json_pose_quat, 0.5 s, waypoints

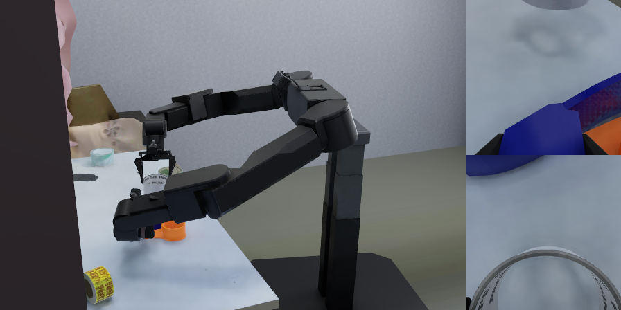R 596 -65 114, 2 41 -91, 100 -5 -1, 82. L 638 103 48, -15 -93 -34, -99 16 0, 43. Base. Camera 546 1592 796, -11 -93 -34, -99 12 0
{"right": {"position": [0.596, -0.065, 0.114], "rotation": [0.147, -0.710, -0.672, -0.150], "gripper": 0.082}, "left": {"position": [0.638, 0.103, 0.048], "rotation": [0.439, 0.531, -0.622, 0.372], "gripper": 0.043}, "base": [0.000, 0.000, 0.000]}

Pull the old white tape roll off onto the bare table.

{"right": {"position": [0.625, -0.135, 0.102], "rotation": [0.145, -0.722, -0.658, -0.159], "gripper": 0.067}, "left": {"gripper": 0.026}}
